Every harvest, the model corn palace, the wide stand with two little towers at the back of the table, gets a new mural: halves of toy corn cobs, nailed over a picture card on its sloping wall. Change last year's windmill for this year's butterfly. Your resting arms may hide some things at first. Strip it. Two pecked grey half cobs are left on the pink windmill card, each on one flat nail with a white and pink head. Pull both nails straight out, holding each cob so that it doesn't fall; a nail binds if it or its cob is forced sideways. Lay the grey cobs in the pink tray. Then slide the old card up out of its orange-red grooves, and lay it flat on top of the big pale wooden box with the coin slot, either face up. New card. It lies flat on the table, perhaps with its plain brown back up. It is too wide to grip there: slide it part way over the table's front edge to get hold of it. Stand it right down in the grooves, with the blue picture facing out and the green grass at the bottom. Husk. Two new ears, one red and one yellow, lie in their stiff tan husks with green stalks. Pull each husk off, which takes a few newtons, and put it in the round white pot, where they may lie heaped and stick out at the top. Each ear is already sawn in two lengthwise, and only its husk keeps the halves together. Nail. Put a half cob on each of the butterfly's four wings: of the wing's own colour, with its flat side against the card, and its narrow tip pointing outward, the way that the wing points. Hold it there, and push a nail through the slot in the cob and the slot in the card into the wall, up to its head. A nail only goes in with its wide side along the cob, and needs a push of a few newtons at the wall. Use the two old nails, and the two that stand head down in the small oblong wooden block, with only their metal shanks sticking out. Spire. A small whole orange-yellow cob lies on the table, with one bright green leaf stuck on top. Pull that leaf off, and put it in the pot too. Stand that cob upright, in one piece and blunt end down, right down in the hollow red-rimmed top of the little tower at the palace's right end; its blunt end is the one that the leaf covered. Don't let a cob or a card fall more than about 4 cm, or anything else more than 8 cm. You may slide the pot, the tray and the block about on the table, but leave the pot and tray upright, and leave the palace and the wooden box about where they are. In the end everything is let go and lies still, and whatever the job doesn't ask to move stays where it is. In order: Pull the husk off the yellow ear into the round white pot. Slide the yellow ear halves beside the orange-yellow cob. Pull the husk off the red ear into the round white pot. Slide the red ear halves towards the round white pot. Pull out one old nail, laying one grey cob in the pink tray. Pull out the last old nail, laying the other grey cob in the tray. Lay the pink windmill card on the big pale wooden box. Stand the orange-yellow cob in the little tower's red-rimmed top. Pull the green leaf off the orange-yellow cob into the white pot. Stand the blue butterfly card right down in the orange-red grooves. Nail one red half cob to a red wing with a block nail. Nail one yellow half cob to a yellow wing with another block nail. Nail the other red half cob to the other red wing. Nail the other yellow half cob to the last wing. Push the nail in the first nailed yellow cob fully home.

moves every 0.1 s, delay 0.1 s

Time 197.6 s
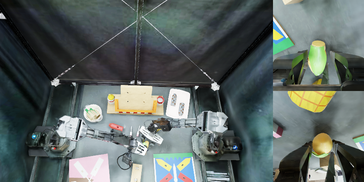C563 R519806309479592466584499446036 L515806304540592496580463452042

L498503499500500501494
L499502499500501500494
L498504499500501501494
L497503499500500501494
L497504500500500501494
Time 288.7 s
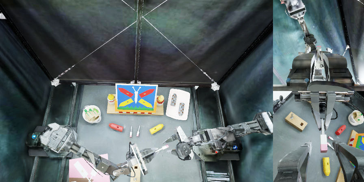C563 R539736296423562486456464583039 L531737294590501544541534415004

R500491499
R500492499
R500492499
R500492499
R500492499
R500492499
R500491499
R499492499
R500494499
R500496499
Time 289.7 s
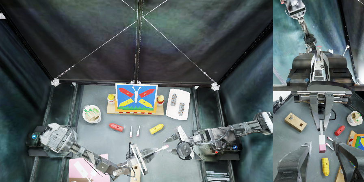C563 R539734296422561486457463582039 L531737294590501544541534415004

R500497499
R500498499
R500497499
R500498499
R500498499
R500498499
R500498499
R500498499
R500498499
R500498499
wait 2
R500498499
R500499499500500500461
R500499499500500500461
R500500499500500500475
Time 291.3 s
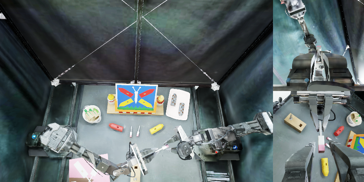C563 R539734296422561486457463582018 L531737294590501544541534415004

R500499499499500500489
R500499499499500500489
R500499500499500500489
hold
hold
hold
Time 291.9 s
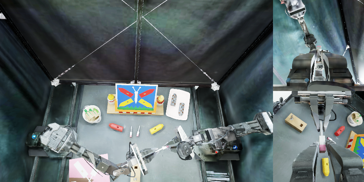C563 R539734296422561486457464582011 L531737294590501544541534415004

hold
hold
hold
hold
L500500500500500500535
L500500501500500500535
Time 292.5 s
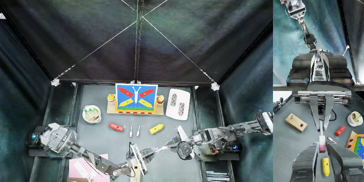C563 R539734296422561485457464583011 L531737294590501544541534415008

L500500500500500500525
L499501501500500500506
hold
hold
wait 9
R511492503 L487499494500500500517
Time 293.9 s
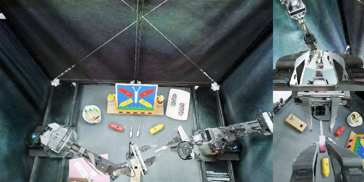C563 R539733296422560485457464583011 L531738294590501544541534415037

R522484507500502499490 L474499488500500500517
R514492518497514497490 L465504493498497502509
R500505527495525494490 L462510500495495504500
R484519531495531495490 L465523527490488509500
R474525532496533497490 L468533548486483512500
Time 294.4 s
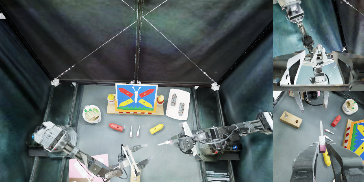C563 R543733304423564499474471592011 L520740294587506548544533416053

R466530529496533500490 L468540560484479514500
R463533527497532503490 L467542563484478515500
R462536521498528507490 L463544559482478515500
R462537516498524509490 L459546554480477515500
R463537508498519511490 L454547549478476515500
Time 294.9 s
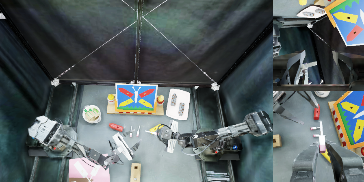C563 R527746316429562532527482595011 L504757318565537567563523426053

R464539503497516512490 L451548544476476514500
R466539497495512513490 L446548535474475513500
R467539492494509514490 L443549529472473512500
R481525493498504508490 L443547518470473511500
R493510496502500503490 L444545511469473509500
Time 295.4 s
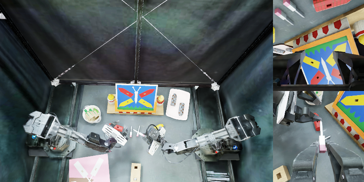C563 R512761317428553545553500585011 L484775334532568566583514446053

R500501498503498500490 L449540500468473507500
R502500499 L453537493467472505500
R503500499 L460531485467472502500
R503499500 L466526480468471500500
R503499500 L475519476468471497500
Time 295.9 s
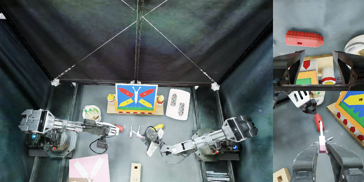C563 R509764316427551545553501585011 L461791335502596529599502485053

R503499500 L482515474468471496500
R503499500 L492509475469470493500
R503500500 L498505476470470492500
R502498499 L507499480471469489500
R502498499 L512495484472468488500
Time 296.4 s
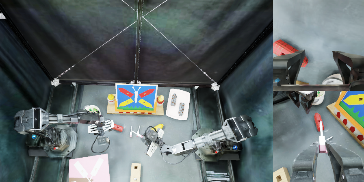C563 R510764316427551545552500585011 L455795327507599489597496525053

R501498499 L517491492473467486500
R501498499 L521488497475467485500
R501497500 L524486508477466484500
R501498500 L525485514478466484500
R501497500 L524486525481465484500
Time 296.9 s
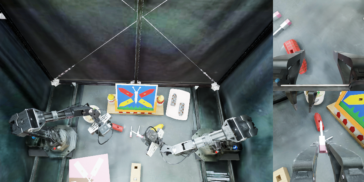C563 R510764316427551545552499585011 L461790324539585464573495568053

R501497500 L522487531483466484500
R501497500 L516501529488472487500
R501498500 L509516524491479492500
R501497500 L505528513495489496500
R501498499 L502535506496494499500
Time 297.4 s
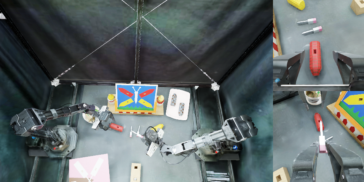C563 R510764316427551545552499585011 L469786336571565473538498593053

R501498499 L501526502497497501500
R501498499 L500515501497497501500
R501497499 L500508500498498501500
R501497500 L499507500498498501500
R500498500 L499506500498498501500
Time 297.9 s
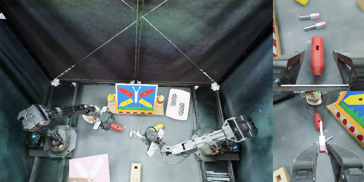C563 R510764316427551545552499585011 L470794338573564475534498594053

L499506500498499501500
L500505499
L500505500
L500506499
L500506500
L500506500498498501500
L500505499
L500505500
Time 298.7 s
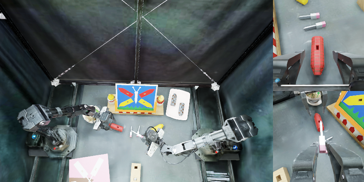C563 R510764316427551545552499585011 L470794338573564475534498594053

L500505498
L500505499
L500511499
L500516498
L500518497497499502500
L499516497497498502500
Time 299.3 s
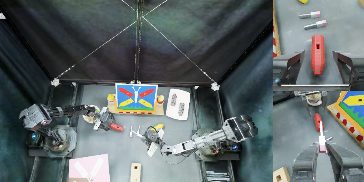C563 R510764316427551545552499585011 L470796338573564475534498594053

L499515498497498502500
L499515498497498502500
L499515497497499501500
L499515497497499501500
L499512498498499502500
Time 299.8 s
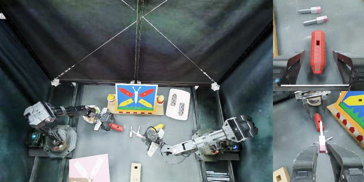C563 R510764316427551545552499585011 L470800338573564476533499594053

L499509497498499502500
L499507497
L499507497
L499506497
L499506496
L499506497
L499506497
L499506497
L499506496
L499506497
L499506497
L499506497
L499506496
L499506497
L499506497
L499507497498499501500
L499507497
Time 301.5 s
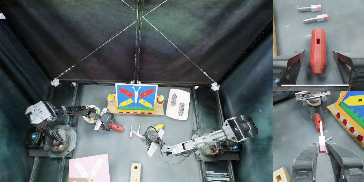C563 R510764316427551545552499585012 L469801338573564476532499595053

L499507497
L499506497
L499506497
L499506497
L499506497
L499506497
L498507496
L499504497
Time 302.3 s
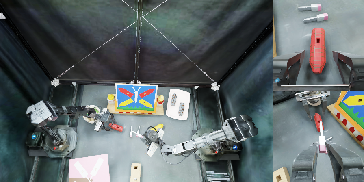C563 R510764316427551545552499585012 L469802338573564476531500595053

L499503497
L500502499
L500502499
L500502499
hold
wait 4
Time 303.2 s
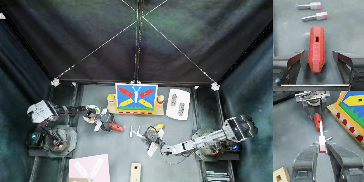C563 R510764316427551545552499585012 L469803338572564475531501595053

hold
L501498501
L501495501501500499500
L501495502
L501495501
L501496501
L501496501
L501497501
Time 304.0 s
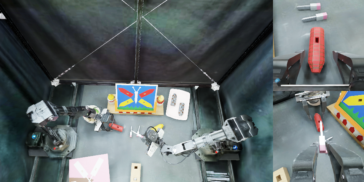C563 R510764316427551545552499585012 L469802337573564475532501595053

L501497501
L501497501
L501497501
L501497501
L501497501
L501497501
L501497501
L501497501
L501497501501500499460
L501497501501500499460
L501497501500500499460
L501497501500500499469
L501497501500499499469
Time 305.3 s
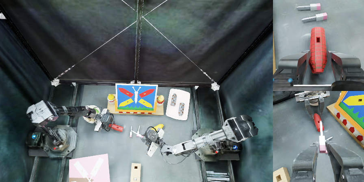C563 R510764316427551545552499585012 L469802337573564475532501595032

L501498501501499500469
L500498501
L500498501
L500497501
L500498501
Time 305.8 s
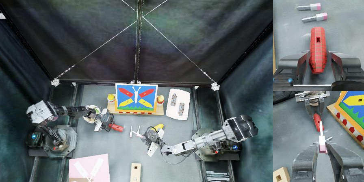C563 R510764316427551545552499585012 L469802337573564476531500595032

L500498501
L500497501
L500498501
L500498501
L500498501
L500497501
L500497501
L500497501
L500498501
L500490501
L500481501
L501476501
L502474502
L503481504
L504488504
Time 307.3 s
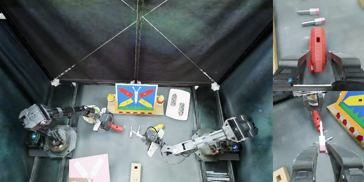C563 R510764316426551545552499585012 L468797337572565475531502595032

L505492504
L505493505
L505493504
L505493504
L505493505
L505493504
L505493505
L505494505
L505494505
L505494505
L505494504
L505494504
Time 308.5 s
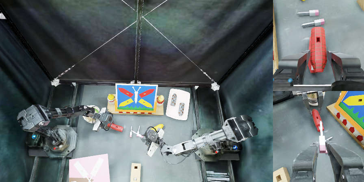C563 R510764316426551545552499585012 L468795337572565475531501595032

L504495504
L503495504
L503495503
L503496503
L503496502
L503495504
L503496503
L503496503
L503496503
L503496503
L503495504
L503496503
L503496503
R498496505512495495490 L504491500508510504490
R495494508524490489490 L505487497516520508490
R492489511531488485490 L508479502525524510490
R489487511532487484490 L509475508530523510490
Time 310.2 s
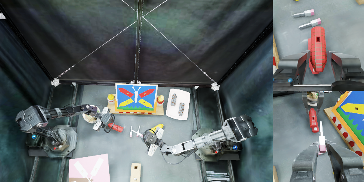C563 R510763318427549548543478587012 L469793335563572473544495589032

R489485510532488484490 L512465520534519507490
R489484509531488483490 L516457528537516505490
R489484509531489483490 L521446535539510500490
R489484508531489482490 L525437537539507496490
R490483508531490482490 L528431538536504491490
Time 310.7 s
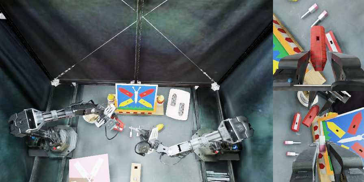C563 R507757323430543557511427568012 L474778343549587499566463565032

R491482507530490481490 L528428538534502489490
R491482506529491480490 L526429536530500487490
R490482505529491480490 L525431535527500486490
R491482505529492479490 L519451536520500488490
R491481504529492479490 L514470538513500491490
